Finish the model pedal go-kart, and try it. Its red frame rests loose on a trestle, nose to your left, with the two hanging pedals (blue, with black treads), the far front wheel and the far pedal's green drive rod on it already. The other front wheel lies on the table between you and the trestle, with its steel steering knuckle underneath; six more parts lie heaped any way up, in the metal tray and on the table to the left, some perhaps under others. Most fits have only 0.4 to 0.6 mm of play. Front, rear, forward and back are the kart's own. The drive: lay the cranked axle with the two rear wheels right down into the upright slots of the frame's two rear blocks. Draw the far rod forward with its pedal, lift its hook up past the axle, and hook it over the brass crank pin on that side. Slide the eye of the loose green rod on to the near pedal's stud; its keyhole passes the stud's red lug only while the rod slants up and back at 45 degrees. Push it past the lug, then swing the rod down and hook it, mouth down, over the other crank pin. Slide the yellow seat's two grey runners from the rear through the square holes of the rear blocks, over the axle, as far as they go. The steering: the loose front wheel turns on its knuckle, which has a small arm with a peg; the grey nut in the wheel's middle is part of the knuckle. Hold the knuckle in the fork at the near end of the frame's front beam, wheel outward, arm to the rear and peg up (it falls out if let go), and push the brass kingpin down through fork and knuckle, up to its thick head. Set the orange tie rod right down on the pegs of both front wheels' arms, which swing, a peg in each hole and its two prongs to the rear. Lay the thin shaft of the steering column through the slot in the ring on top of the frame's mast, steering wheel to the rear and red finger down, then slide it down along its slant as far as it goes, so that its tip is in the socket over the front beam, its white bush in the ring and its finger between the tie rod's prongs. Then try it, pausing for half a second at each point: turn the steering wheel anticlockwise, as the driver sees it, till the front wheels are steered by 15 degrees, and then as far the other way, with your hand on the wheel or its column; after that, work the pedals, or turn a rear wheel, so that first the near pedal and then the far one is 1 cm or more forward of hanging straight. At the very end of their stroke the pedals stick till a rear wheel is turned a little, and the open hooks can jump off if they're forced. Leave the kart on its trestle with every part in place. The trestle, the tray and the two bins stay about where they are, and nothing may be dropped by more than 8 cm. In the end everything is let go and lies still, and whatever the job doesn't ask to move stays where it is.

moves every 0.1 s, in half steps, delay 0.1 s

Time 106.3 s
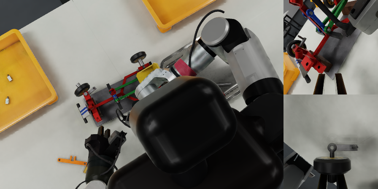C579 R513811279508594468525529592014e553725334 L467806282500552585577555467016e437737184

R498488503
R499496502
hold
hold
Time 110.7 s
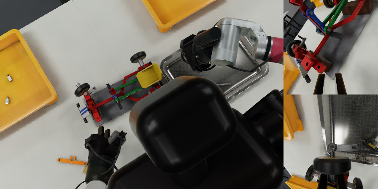C579 R538794344470595513541525412014e617724316 L467806282500552585577555467016e437737184

R564552534505552496490e516520460
R559544526505544496490e514516464
R552536519505534496490e510514470
R539526513504524498490e507510478
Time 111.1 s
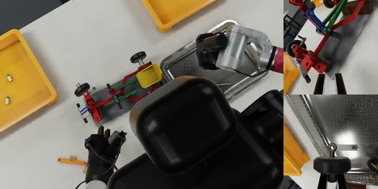C579 R550803350480595525512528405014e620728309 L467806282500552585577555467016e437737184

R523516508501514498490e503506488
R509506504501506498490e500502496
hold
hold
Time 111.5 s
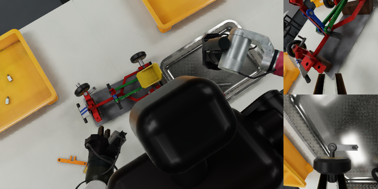C579 R553805351482595527506528404014e621729307 L467806282500552585577555467016e437737184

hold
hold
R500508500
R500516500
R499518502
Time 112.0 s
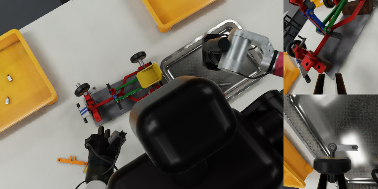C579 R554807351482595527506528404014e620729307 L467806282500552585577555467016e437737184

R496516502
R497514501
R497512501
R499510502
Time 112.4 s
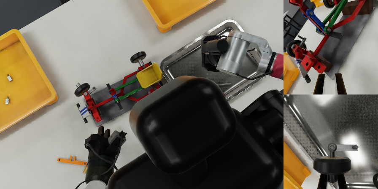C579 R553810351483595527506528404014e619731306 L467806282500552585577555467016e437737184

R499510502
R499510502
R499508502
R498508503
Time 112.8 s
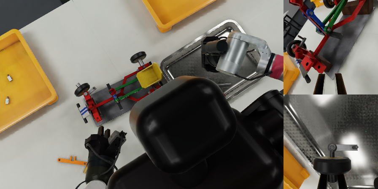C579 R554812351482595527506528404014e619732306 L467806282500552585577555467016e437737184

R496508502
R497506501
R497504501
R499504502
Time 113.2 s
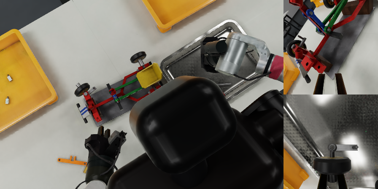C579 R553813351482595527506528404014e618732306 L467806282500552585577555467016e437737184

R499506502
R499504502
R499504502
R499504502
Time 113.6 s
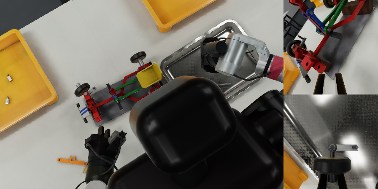C579 R553814351482595527506528404014e618733305 L467806282500552585577555467016e437737184

R499506502
R496506502
R496504502
R499504502
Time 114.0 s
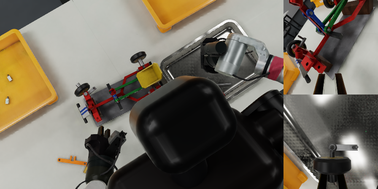C579 R553815351482595527506528404014e618733305 L467806282500552585577555467016e437737184

R499504502
hold
hold
hold
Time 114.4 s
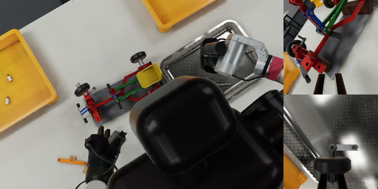C579 R553816351482595527506528404014e618734305 L467806282500552585577555467016e437737184

hold
R499500502500500500514
R499500502500500500513
R500500500500500500511
hold
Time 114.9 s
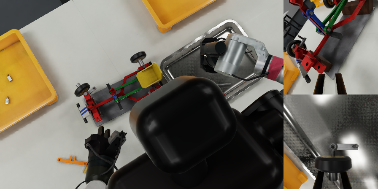C579 R553815351482595527506529404026e618734305 L467806282500552585577555467016e437737184

hold
hold
R502488497
R504478493
R507472493
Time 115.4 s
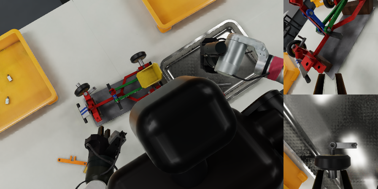C579 R553813351482595527506529404026e618733305 L467806282500552585577555467016e437737184

R508472491
R508472491
R508472491
R507476493
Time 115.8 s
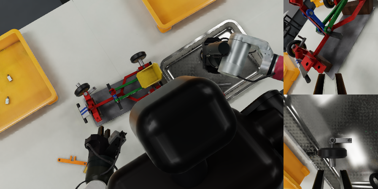C579 R554808349482595527506528404026e621730305 L467806282500552585577555467016e437737184

R504486498
R503496499
hold
hold
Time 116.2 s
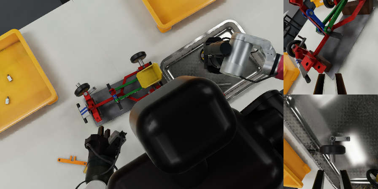C579 R555806349482595527506529404026e621728306 L467806282500552585577555467016e437737184

R498502496499502494500e491500513
R490506493498506482500e470504543
R486500500501506472500e450504566
R489492510506504476500e457500555
R495492511505500489500e480498527
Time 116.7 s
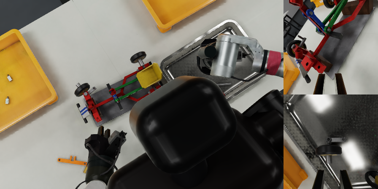C579 R554807347496596527505527404026e616729313 L467806282500552585577555467016e437737184

R498498506
hold
hold
hold
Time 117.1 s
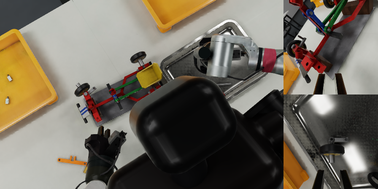C579 R553806348499596528506528404026e614729315 L467806282500552585577555467016e437737184

R500510504
R500522507
R498530506
R498528506
R498526506
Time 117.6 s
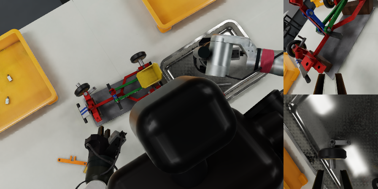C579 R553811350499596528506528404026e613731315 L467806282500552585577555467016e437737184

R500526507
R498524506
R498516503
R498510503
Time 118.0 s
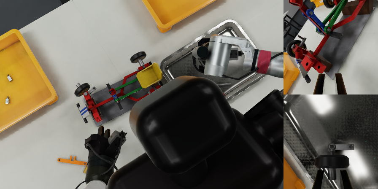C579 R554816351499596528506528404026e612733314 L467806282500552585577555467016e437737184

R499506502502498501474
R499502502502498501474
R499500497500500500487
R499500497500500500487
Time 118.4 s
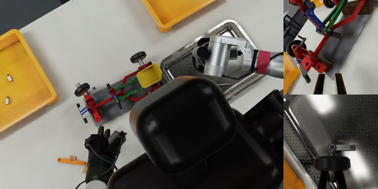C579 R553816352499596529507529404014e611733314 L467806282500552585577555467016e437737184

R501500498500500500487
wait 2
R500488500
R500476500
R502478501
R502478501
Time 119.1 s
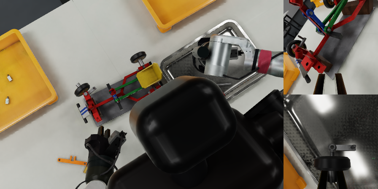C579 R553813351498596529507529405014e612731315 L467806282500552585577555467016e437737184

R503474499
R501468503
R502470501
R501474503
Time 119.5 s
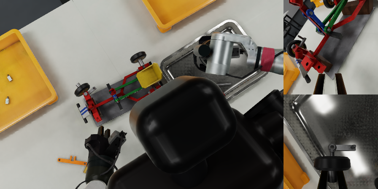C579 R553808351498596529507529404014e613729316 L467806282500552585577555467016e437737184

R502486501
R502496501
hold
hold
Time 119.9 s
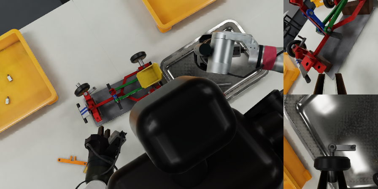C579 R553806351498596529507529404014e614728316 L467806282500552585577555467016e437737184

R502508501
R502516501
R500518500
R499516502
R499514502
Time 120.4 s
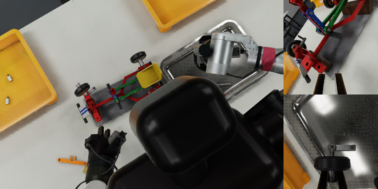C579 R554809351499596529506529404014e613730316 L467806282500552585577555467016e437737184

R499512502
R497512501
R499510502
R496508502
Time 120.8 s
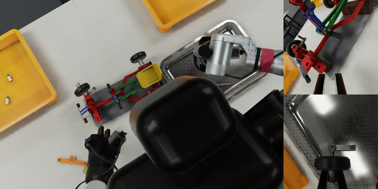C579 R554812351499596528506529404014e613731315 L467806282500552585577555467016e437737184

R498508503
R496508502
R499506502
R497506501
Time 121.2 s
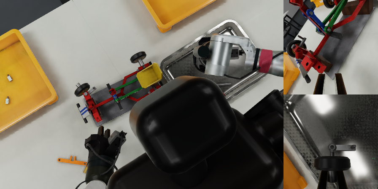C579 R554813351499596529506529404014e612732315 L467806282500552585577555467016e437737184

R499506502
R499506502
R498504503
R497504501
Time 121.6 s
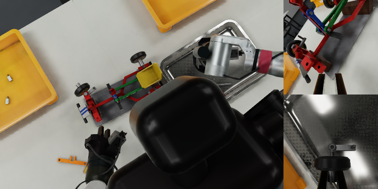C579 R554814351499596529506529404014e612732314 L467806282500552585577555467016e437737184

R496504502
R499504502
R499504502
R499504502
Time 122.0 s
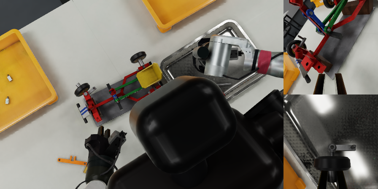C579 R553815351499596529506529404014e612733314 L467806282500552585577555467016e437737184

R499506502
R499506502
R497504501
hold
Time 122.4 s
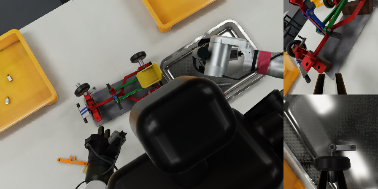C579 R554816351499596529506529404014e612733314 L467806282500552585577555467016e437737184

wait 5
R499500502500500500514
R499500502500500500513
R500500500500500500511
hold
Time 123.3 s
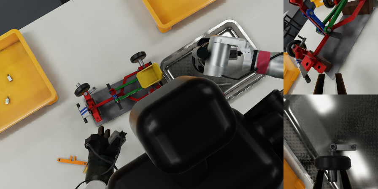C579 R553816351499596529507529404025e611733314 L467806282500552585577555467016e437737184

hold
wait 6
R500488496
R500476493
R502470494
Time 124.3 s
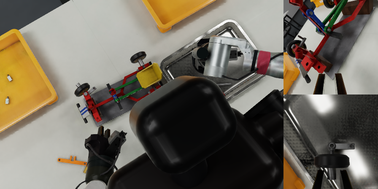C579 R553814350499596529507529404026e612732314 L467806282500552585577555467016e437737184

R503472492
R503472492
R503470492
R502474494
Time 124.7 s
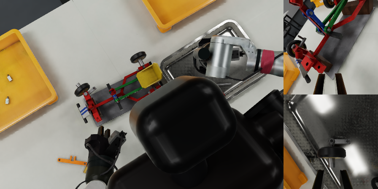C579 R553808349499596529507529404026e614730315 L467806282500552585577555467016e437737184

R501486498
hold
hold
hold
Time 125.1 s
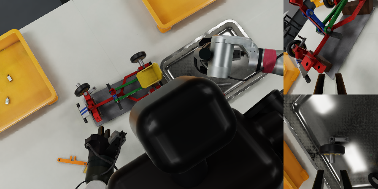C579 R553807348499596529507529404026e614729315 L467806282500552585577555467016e437737184

R502512504
R501524506
R500530507
R497524508
R497524508
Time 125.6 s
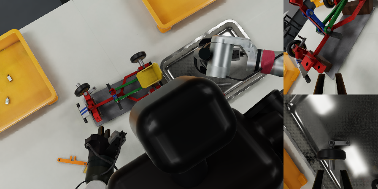C579 R554812350499596529506529404026e613731314 L467806282500552585577555467016e437737184

R496524509
R497520508
R497514505
R496510502
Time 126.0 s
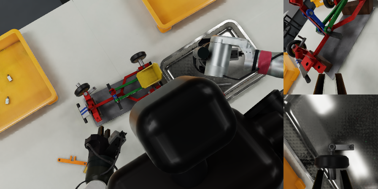C579 R554816351499596529506529404026e612733314 L467806282500552585577555467016e437737184

R496506502500500500474
R496502502500500500474
R497500501500500500487
R497500501500500500487
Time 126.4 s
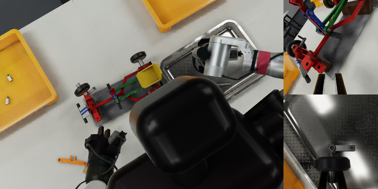C579 R553816351499596529506529404014e612733314 L467806282500552585577555467016e437737184

R499500502500500500487
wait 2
R500488500
R500476500
R499476502
R502476501
R503472499
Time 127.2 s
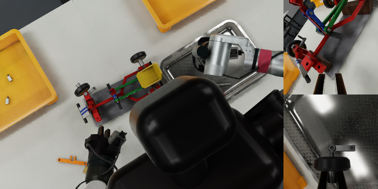C579 R553812351499596528506528404014e612731315 L467806282500552585577555467016e437737184

R502470501
R502470501
R502476501
R503486502
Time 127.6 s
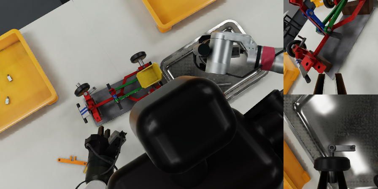C579 R553806351499596529506529404014e613729316 L467806282500552585577555467016e437737184

R503496499
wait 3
Re501500498
R502500501501502498490e497502501
Re496502502
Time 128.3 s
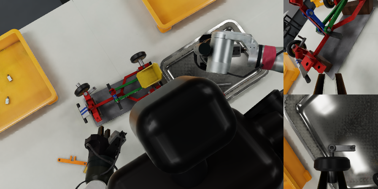C579 R554806351500596529506529404014e614728316 L467806282500552585577555467016e437737184

Re496502502
hold
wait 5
R500510500
R500516500
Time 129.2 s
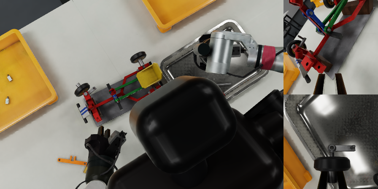C579 R553807351500596529506529404014e613729316 L467806282500552585577555467016e437737184

R498518499
R500516500
R500516500
R500514500
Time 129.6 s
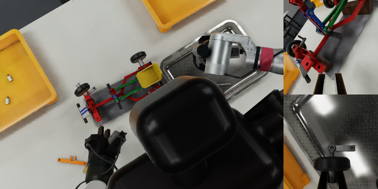C579 R553810351500596529506529404014e612730316 L467806282500552585577555467016e437737184

R498512499
R498510499
R500510500
R500508500
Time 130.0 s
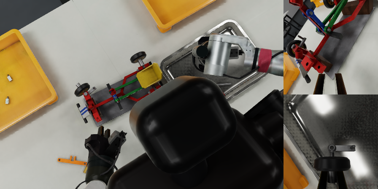C579 R553812351500596529506529404014e612732315 L467806282500552585577555467016e437737184

R500508500
R500506500
R500506500
R500506500
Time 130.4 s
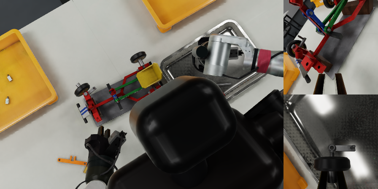C579 R553813351500596529506529404014e612732315 L467806282500552585577555467016e437737184

R498506499
R500506500
R500504500
R500504500
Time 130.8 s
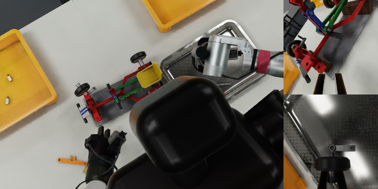C579 R553814351500596529506529404014e611733315 L467806282500552585577555467016e437737184

R500506500
R500506500
R500504500
R498504499
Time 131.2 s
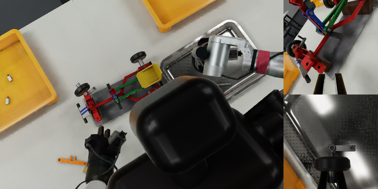C579 R553815351500596529505529404014e611733314 L467806282500552585577555467016e437737184

R498506499
R498504499
hold
hold
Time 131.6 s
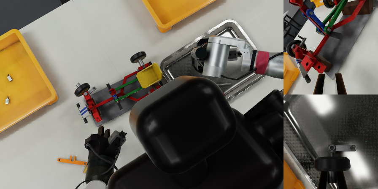C579 R553816351500596529506529404014e611733314 L467806282500552585577555467016e437737184

hold
hold
R500500500500502500514
R500500500500502500513
R500500500500500500511
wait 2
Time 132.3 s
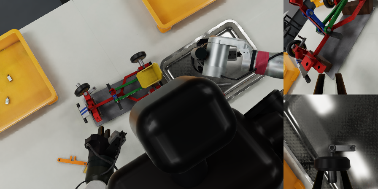C579 R553816351500596529505529404026e611733314 L467806282500552585577555467016e437737184

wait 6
R502490497
R502478494
R502472489
R500472488
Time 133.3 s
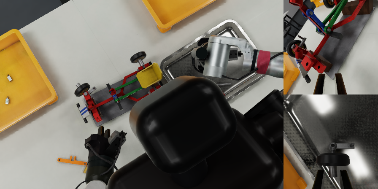C579 R553812350500596529505529405026e612732315 L467806282500552585577555467016e437737184

R502474489
R502474489
R501476491
R502488494
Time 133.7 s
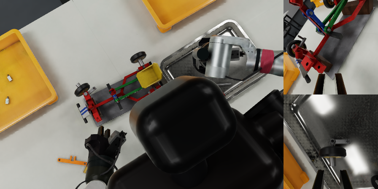C579 R553807349500596529505529405026e613730315 L467806282500552585577555467016e437737184

R502498497
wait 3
Re500498500
R499500497497498501500e502498501
Re502496501
